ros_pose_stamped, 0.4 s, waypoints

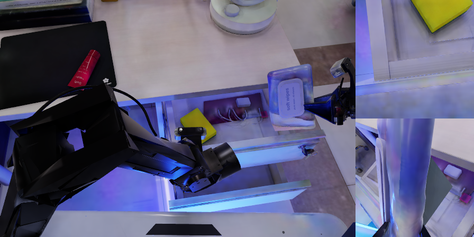R 328 -290 54, 32 77 -55, 70 -58 -41, 23. L 219 -8 -72, 45 3 -89, 4 -100 -1, 13. Camera -35 18 616, 50 1 -87, 1 -100 0
right_pose: {position: {x: 0.3275, y: -0.2896, z: 0.0544}, orientation: {x: -0.831, y: -0.285, z: -0.316, w: 0.358}}
right_gripper: {position: 0.0229}
left_pose: {position: {x: 0.2185, y: -0.0079, z: -0.0716}, orientation: {x: -0.972, y: -0.017, z: -0.234, w: 0.010}}
left_gripper: {position: 0.0127}

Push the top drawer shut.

right_pose: {position: {x: 0.3275, y: -0.2896, z: 0.0544}, orientation: {x: -0.831, y: -0.286, z: -0.315, w: 0.357}}
right_gripper: {position: 0.0000}
left_pose: {position: {x: 0.2979, y: 0.0059, z: -0.0701}, orientation: {x: -0.930, y: -0.014, z: -0.368, w: 0.016}}
left_gripper: {position: 0.0116}
